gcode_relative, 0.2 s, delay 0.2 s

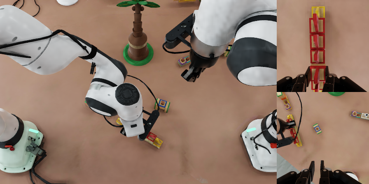R 95 -166 402, 0 -1 -100, 70 -72 1, 17. L 29 36 80, 0 0 -100, -86 52 0, 31. Camera -236 -6 1048, 40 2 -92, 0 -100 -2

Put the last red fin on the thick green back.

T1 G91 G1 X0.0 Y0.0 Z0.0 A0.0 B0.0 C0.0 S16.6
T2 G91 G1 X0.6 Y1.7 Z-0.6 A0.0 B0.0 C0.0 S0.0
